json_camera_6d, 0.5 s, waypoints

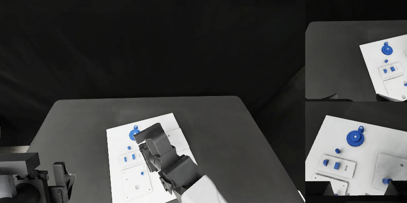R 3 227 511, -33 10 94, 85 -40 34, 29. L -258 217 355, -3 -18 98, 100 -2 3, 74. Camera 642, 1 -63 -77
{"right": {"position": [0.003, 0.227, 0.511], "rotation": [-0.406, -0.913, -0.043, 0.853, -0.395, 0.341], "gripper": 0.029}, "left": {"position": [-0.258, 0.217, 0.355], "rotation": [-0.011, -0.984, -0.176, 0.999, -0.016, 0.028], "gripper": 0.074}}

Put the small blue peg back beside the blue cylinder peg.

{"right": {"position": [-0.023, 0.271, 0.500], "rotation": [-0.474, -0.872, -0.120, 0.782, -0.480, 0.398], "gripper": 0.027}, "left": {"position": [-0.258, 0.217, 0.355], "rotation": [-0.011, -0.984, -0.176, 0.999, -0.016, 0.028], "gripper": 0.074}}
